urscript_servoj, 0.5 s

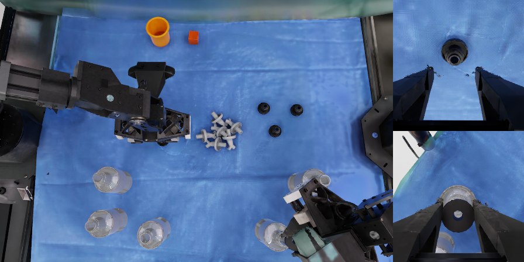R joints 29 -11 29 4 40 -4, -210 -134 197, -29 46 -84, 85 53 -1, 26. L joints 1 8 27 -1 53 -90, 0 115 57, 0 1 -100, 1 -100 -1, 37. Camera -142 5 680, 24 4 -97, 1 -100 -4
servoj([0.5111, -0.1883, 0.5139, 0.0758, 0.6901, -0.0620]) # right
rq_move(161) # right
servoj([0.0100, 0.1473, 0.4748, -0.0119, 0.9310, -1.5643]) # left
rq_move(119) # left

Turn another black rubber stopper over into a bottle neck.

servoj([0.5188, -0.1619, 0.5213, 0.0721, 0.6559, -0.0565]) # right
rq_move(255) # right
servoj([0.0096, 0.1671, 0.4912, -0.0120, 0.8887, -1.5650]) # left
rq_move(116) # left
